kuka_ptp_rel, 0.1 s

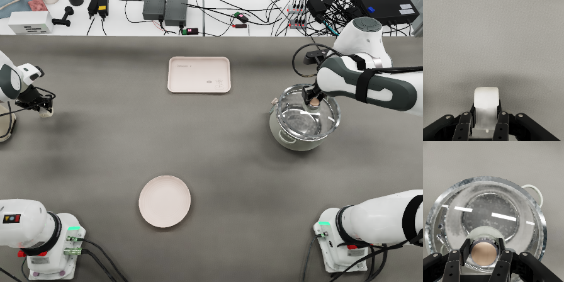R joints 10 -13 2 -142 0 129 2, 438 -426 232, 0 0 -100, 20 -98 0, 48. L joints 4 13 12 -136 -4 148 12, 488 661 84, -1 0 -100, 12 -99 0, 32. Camera -77 -10 1032, 40 -3 -92, -2 -100 3

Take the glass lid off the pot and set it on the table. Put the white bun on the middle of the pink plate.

R: PTP_REL {A1 -0.05, A2 -0.05, A3 0.03, A4 0.03, A5 0.01, A6 -0.07, A7 -0.05}
R: GRIP(8.1)
